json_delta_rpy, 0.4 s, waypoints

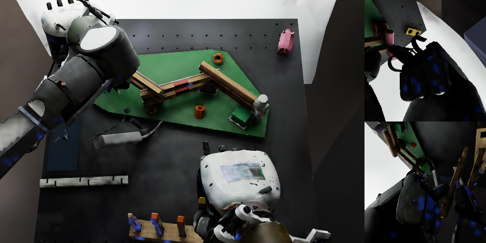R 296 -38 172, 7 75 -65, -99 10 2, 9, tips 41 87 63, 42 52 68, 23 74 2, 36 73 -13, 47 71 -29. L 567 132 122, 14 -28 -95, 75 65 -8, 18, tips 35 -94 75, 32 -47 77, 25 -73 17, 41 -70 5, 56 -67 -8. Camera 153 -24 854, 38 1 -93, -4 -100 -3

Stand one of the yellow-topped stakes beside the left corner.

{"right": {"position": {"x": 155.8, "y": 41.3, "z": 28.0}, "rotation": {"roll": 0.8, "pitch": 1.0, "yaw": 1.7}, "grip": 0.00, "index": {"index_x": 0.0, "index_y": -0.1, "index_z": 0.0}, "little": {"little_x": -0.1, "little_y": 0.0, "little_z": -0.1}}, "left": {"position": {"x": -161.0, "y": -19.9, "z": 35.8}, "rotation": {"roll": -5.2, "pitch": -4.7, "yaw": -26.7}, "grip": 0.25, "thumb": {"thumb_x": 0.0, "thumb_y": -0.5, "thumb_z": 0.1}, "index": {"index_x": 0.0, "index_y": 0.4, "index_z": 0.2}}}
